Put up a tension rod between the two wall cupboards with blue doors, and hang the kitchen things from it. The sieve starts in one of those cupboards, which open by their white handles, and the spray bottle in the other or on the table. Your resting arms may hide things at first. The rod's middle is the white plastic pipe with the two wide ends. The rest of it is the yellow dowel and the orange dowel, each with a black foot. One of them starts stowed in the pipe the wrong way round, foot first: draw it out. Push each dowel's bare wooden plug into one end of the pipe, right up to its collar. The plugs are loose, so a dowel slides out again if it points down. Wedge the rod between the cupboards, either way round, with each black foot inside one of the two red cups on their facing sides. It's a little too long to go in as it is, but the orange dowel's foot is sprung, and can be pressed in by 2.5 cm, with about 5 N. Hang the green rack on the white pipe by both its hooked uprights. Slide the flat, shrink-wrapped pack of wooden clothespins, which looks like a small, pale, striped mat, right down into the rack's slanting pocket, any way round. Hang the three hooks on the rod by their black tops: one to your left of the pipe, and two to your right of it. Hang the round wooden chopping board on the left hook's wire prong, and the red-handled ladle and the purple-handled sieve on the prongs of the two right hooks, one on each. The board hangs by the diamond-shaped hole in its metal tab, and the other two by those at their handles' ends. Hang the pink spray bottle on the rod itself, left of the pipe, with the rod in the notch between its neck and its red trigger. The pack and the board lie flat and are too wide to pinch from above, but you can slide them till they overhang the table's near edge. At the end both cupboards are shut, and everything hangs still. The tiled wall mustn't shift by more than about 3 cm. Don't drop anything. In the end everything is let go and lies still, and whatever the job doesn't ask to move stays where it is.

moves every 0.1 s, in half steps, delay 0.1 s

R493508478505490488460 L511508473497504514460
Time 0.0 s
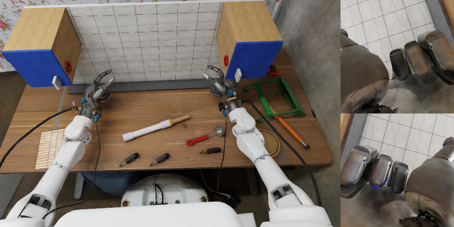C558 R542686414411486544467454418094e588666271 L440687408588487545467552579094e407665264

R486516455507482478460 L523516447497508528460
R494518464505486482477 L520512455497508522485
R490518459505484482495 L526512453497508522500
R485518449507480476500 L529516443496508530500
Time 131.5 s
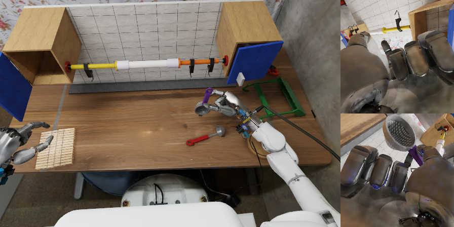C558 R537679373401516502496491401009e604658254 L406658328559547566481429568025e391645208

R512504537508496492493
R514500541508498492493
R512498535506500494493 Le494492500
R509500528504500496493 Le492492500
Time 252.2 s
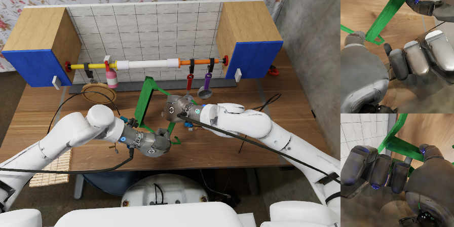C558 R508682357514583553587515454017e611643277 L496693340535552578588511454042e388645274

hold
hold
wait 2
L509510516
L517516529502500500500
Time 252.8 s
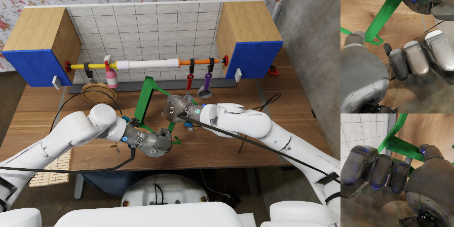C558 R508682357514583553587515454017e611643277 L497694341535552578587511453042e389645276

L517518529
L511514517
L509512514502500498500
L509510514
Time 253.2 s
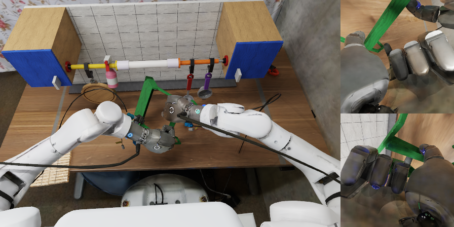C558 R508682357514583553587515454017e611643277 L500696346535551579588512453042e392647279

L507510512
L505508510
L505506512
L505508512e501492514
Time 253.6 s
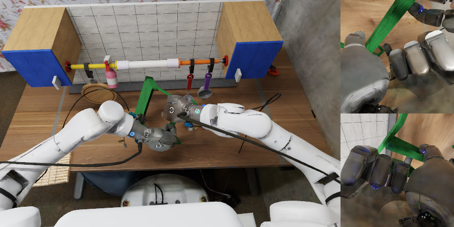C558 R508682357514583553587515454017e611643277 L501698348535550579588512453042e393647280

L505508512e501492514
L499508510
L500504504
hold
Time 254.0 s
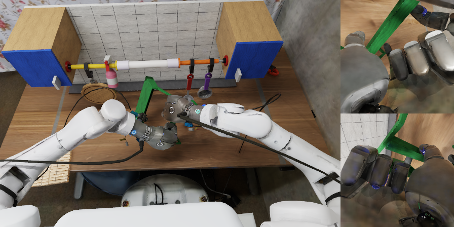C558 R508682357514583553587515454017e611643277 L502699349535550579588512453042e394647282

L500500502500498500460
L500500502500498500460
L500500502500500500485
L500500502500500500485
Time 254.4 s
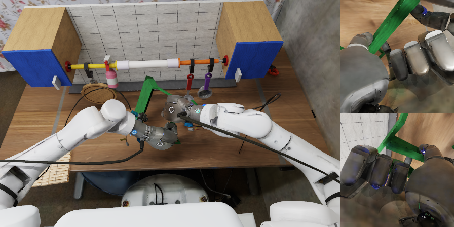C558 R508682357514583553587515454017e611643277 L502699349535551579588511453017e394647282

L500500502500500500485
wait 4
R498500500500500500522
R498500500500500500522
R500500500500500500517
hold
hold
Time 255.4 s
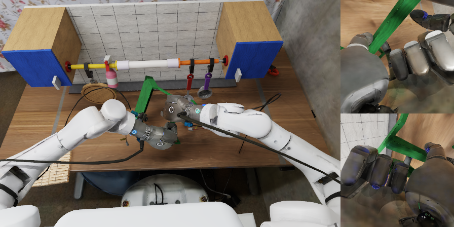C558 R508682357514583554587515453034e611643277 L502699349535551579588512454017e394647282

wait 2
R497478484
R492454470
R488438465
R490436467
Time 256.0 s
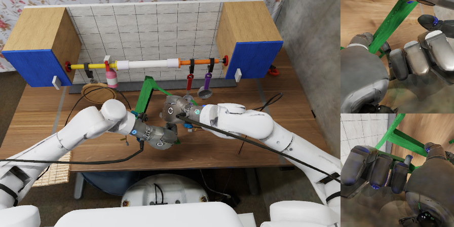C558 R507676352514584552587514453034e612642278 L502699349535551579588512454017e394647282

R493460484
R496482498
R500496502
hold
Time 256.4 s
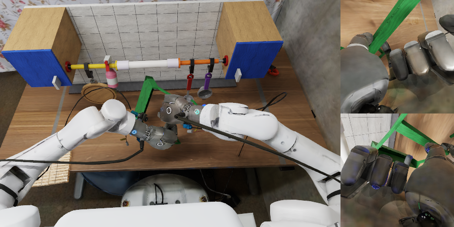C558 R506671349514583553587515454034e614639276 L502699349535551579588512453017e394647282

hold
R528492497493500514500
R558486495485500527500
R562496507489506515500
R566498507489508515500
R565492491485504527500
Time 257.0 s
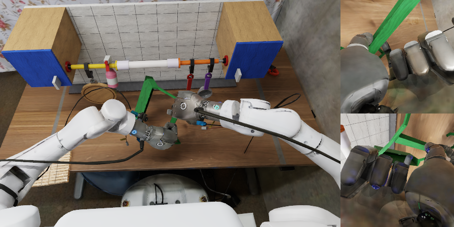C558 R513669348501588547585524452034e620632267 L502699349535551579588512453017e394647282

R560500503491504516500e507512440
R560500501489508517500e493538442 L499484478501492486490
R562490493484508529500 L500470458501486472490
R582490498484512533500 L499468446502484466490
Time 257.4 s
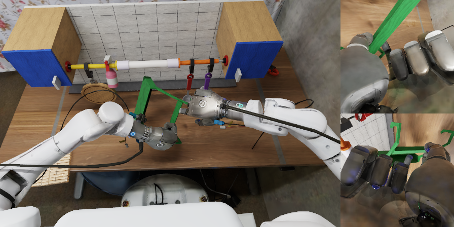C558 R524667346487591539579533449034e622633255 L502697347536548580590506457017e392647277

R584492498486514533500 L497466450502484464490
R580492496486516533500 L496466456502484464490e457482410
R578492496486518533500 L496466462502484466490e464476420
R578492496488520533500 L496468470502484466490
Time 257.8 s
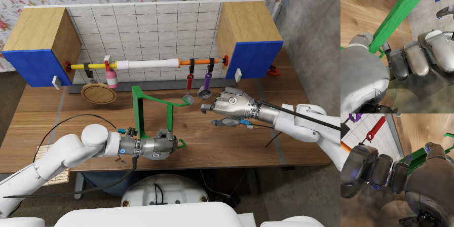C558 R540664345466589531563546437034e619639241 L502688337537535586593480468017e383646256

R578492494488522533500 L495468474500484466490
R576492494490522532500 L493472484500484466490
R576494494492524530500 L492472492500482466490
R575492492494526530500 L490476497500482468490
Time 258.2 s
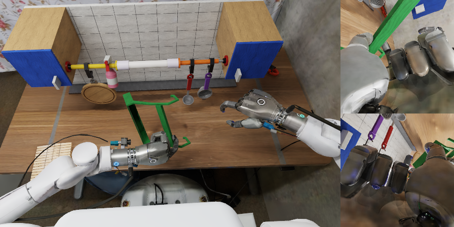C558 R553662344453582532544553428034e616643232 L502680334536525590589460476017e381644245

R575492490494528530500 L492472500500484466490
R575492490497530528500 L492472506500484466490
R575494492497530524500 L492474508500484466490
R575492492499532524500 L493474512500484466490
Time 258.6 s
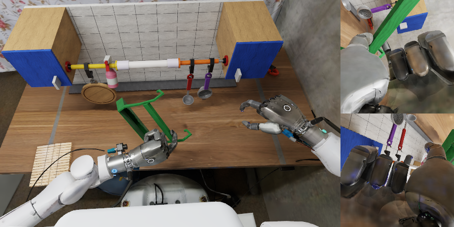C558 R568659343443572541515558420034e610647219 L501672335529515594577437486017e385650236

R575490490501532524500 L493474514500484466490
R544496492499520514500 L493474520500484466490
R516498497500506504500 L493474524500484464490
L495472528500484466490
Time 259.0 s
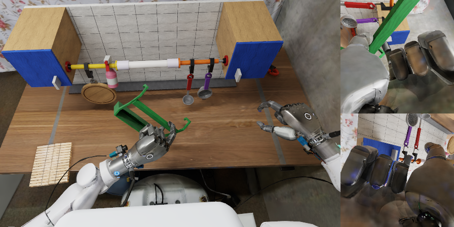C558 R578658342443566549497558419034e605648212 L500665339522508597562422492017e392657232

L494472530500484466490
L494470538500484466490
L494470544500484466490
L493470552502484466490
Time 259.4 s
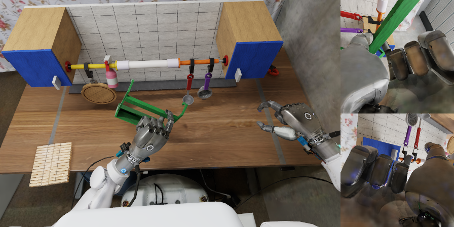C558 R578658341443566549498558419034e605648212 L498658346512503599541409498017e405666230

L495470558502484466490
L498486538501492480490
L498486538501492484490
L494482548501490480490
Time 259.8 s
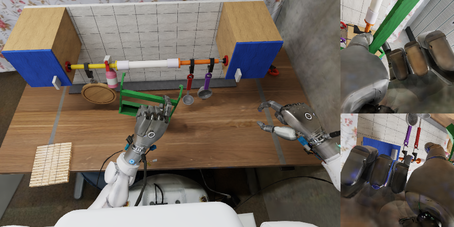C558 R578658341443566549498558419034e605648212 L497652355503500600522402500017e418672234

L496478548501490478490
L499492526501496490490
L501494520500496492490
L499492524501496490490
